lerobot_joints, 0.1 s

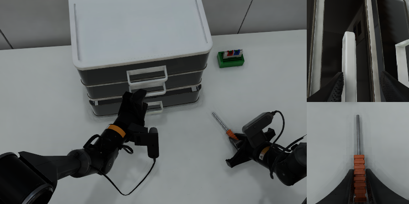R joints -10 112 -9 -31 -50 -8, 260 -249 14, 59 33 -74, 49 -87 0, 14. L joints -42 111 -39 -14 -48 86, 360 18 140, 81 -49 -32, -36 0 -93, 46. Camera 5 23 950, 39 -4 -92, -9 -100 0
{"right_j1.pos": -10.0, "right_j2.pos": 112.5, "right_j3.pos": -9.5, "right_j4.pos": -31.2, "right_j5.pos": -50.2, "right_j6.pos": -8.1, "right_grip.pos": 14, "left_j1.pos": -42.2, "left_j2.pos": 110.6, "left_j3.pos": -38.7, "left_j4.pos": -14.2, "left_j5.pos": -47.6, "left_j6.pos": 86.4, "left_grip.pos": 46}

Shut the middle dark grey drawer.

{"right_j1.pos": -10.2, "right_j2.pos": 113.1, "right_j3.pos": -9.6, "right_j4.pos": -30.4, "right_j5.pos": -50.7, "right_j6.pos": -8.3, "right_grip.pos": 40, "left_j1.pos": -42.6, "left_j2.pos": 110.2, "left_j3.pos": -38.8, "left_j4.pos": -15.0, "left_j5.pos": -48.1, "left_j6.pos": 86.5, "left_grip.pos": 47}
